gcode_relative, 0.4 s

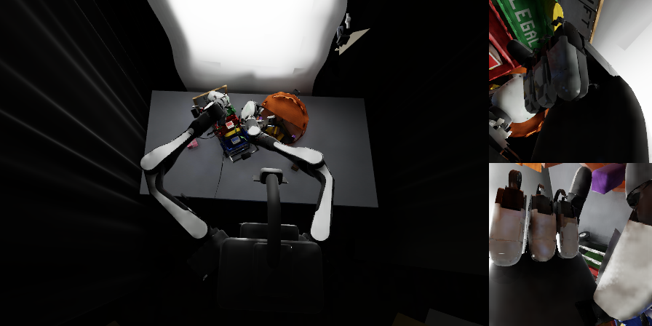R 586 -12 63, 18 -35 -92, -90 -44 -1, 37, tips 30 107 76, 33 44 81, 25 75 10, 40 75 -2, 55 74 -17. L 510 187 170, -22 -42 -88, 96 6 -27, 35, tips 34 -104 70, 35 -44 72, 16 -73 11, 30 -72 -4, 44 -72 -18. Camera -34 59 1192, 31 0 -95, 5 -100 2

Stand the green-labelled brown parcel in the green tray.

T1 G91 G1 X0.2 Y0.2 Z13.3 A0.2 B-0.1 C0.1 S46.0
T1 M100 (thumb) -0.1 1.0 0.1
T1 M100 (index) 0.0 -1.0 0.2
T2 G91 G1 X0.0 Y0.0 Z0.0 A0.0 B0.0 C0.0 S40.3
